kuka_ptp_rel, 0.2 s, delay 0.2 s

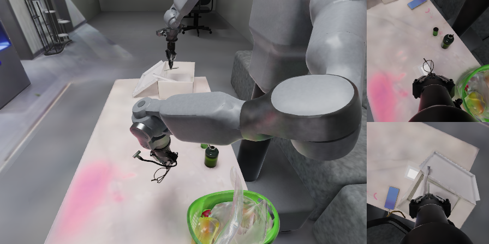R joints 59 30 -151 75 87 -23 -30, 384 -579 176, 6 4 -100, 40 -91 -1, 7. L joints 7 -39 49 -86 4 1 68, 410 209 121, -12 -24 -96, -88 48 -1, 3. Camera 396 708 713, -6 -79 -61, -100 7 0

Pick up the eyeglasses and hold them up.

R: PTP_REL {A1 -5.92, A2 -1.29, A3 4.43, A4 -5.60, A5 -1.68, A6 0.71, A7 -2.20}
R: GRIP(1.4)
L: PTP_REL {A1 -0.04, A2 0.01, A3 0.05, A4 0.00, A5 -0.04, A6 0.00, A7 -0.03}
L: GRIP(0.0)
